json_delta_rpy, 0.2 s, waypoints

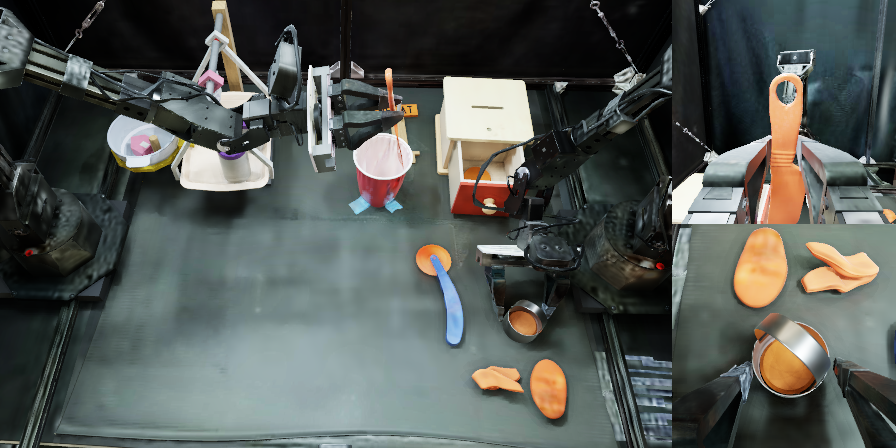R -102 -290 26, -76 1 -64, 1 100 0, 62. L 48 -64 320, 4 -98 19, -100 -4 1, 19. Camera -427 -3 812, 52 1 -85, 3 -100 0

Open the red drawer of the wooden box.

{"right": {"position": {"x": -7.0, "y": -1.1, "z": -6.0}, "rotation": {"roll": 0.0, "pitch": -0.1, "yaw": 0.7}, "grip": 1.00}, "left": {"position": {"x": 0.2, "y": -0.3, "z": -0.1}, "rotation": {"roll": 0.0, "pitch": -0.1, "yaw": 0.1}, "grip": 0.00}}
